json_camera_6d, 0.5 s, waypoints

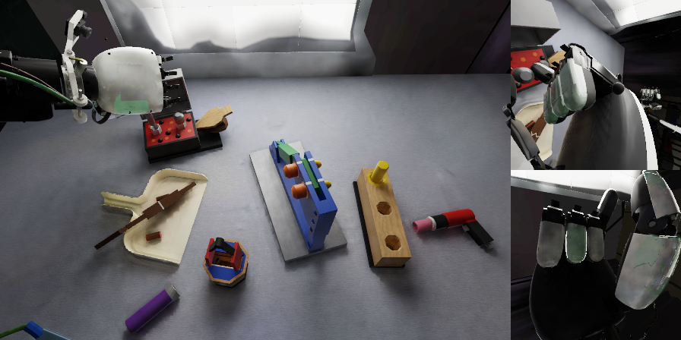R 281 -91 302, -58 -57 -58, -6 74 -67, 22, tips 47 96 69, 48 48 71, 23 73 8, 36 71 -7, 49 71 -22. L -201 -122 555, -3 31 95, 97 -22 10, 18, tips 28 -95 75, 28 -49 77, 18 -73 13, 35 -70 1, 50 -70 -13. Camera 500, -4 -57 -82
{"right": {"position": [0.281, -0.091, 0.302], "rotation": [-0.813, 0.349, 0.467, -0.064, 0.743, -0.666], "gripper": 0.022, "thumb": [0.047, 0.096, 0.069], "index": [0.048, 0.048, 0.071], "middle": [0.023, 0.073, 0.008], "ring": [0.036, 0.071, -0.007], "little": [0.049, 0.071, -0.022]}, "left": {"position": [-0.201, -0.122, 0.555], "rotation": [-0.244, -0.924, 0.295, 0.969, -0.223, 0.105], "gripper": 0.018, "thumb": [0.028, -0.095, 0.075], "index": [0.028, -0.049, 0.077], "middle": [0.018, -0.073, 0.013], "ring": [0.035, -0.070, 0.001], "little": [0.050, -0.070, -0.013]}}

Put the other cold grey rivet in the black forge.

{"right": {"position": [0.281, -0.091, 0.302], "rotation": [-0.812, 0.350, 0.467, -0.064, 0.743, -0.666], "gripper": 0.029, "thumb": [0.047, 0.095, 0.069], "index": [0.048, 0.049, 0.071], "middle": [0.023, 0.073, 0.008], "ring": [0.036, 0.071, -0.007], "little": [0.049, 0.071, -0.022]}, "left": {"position": [-0.201, -0.117, 0.562], "rotation": [-0.248, -0.925, 0.289, 0.969, -0.230, 0.095], "gripper": 0.000, "thumb": [0.028, -0.096, 0.075], "index": [0.028, -0.049, 0.077], "middle": [0.018, -0.073, 0.013], "ring": [0.035, -0.070, 0.001], "little": [0.050, -0.070, -0.013]}}
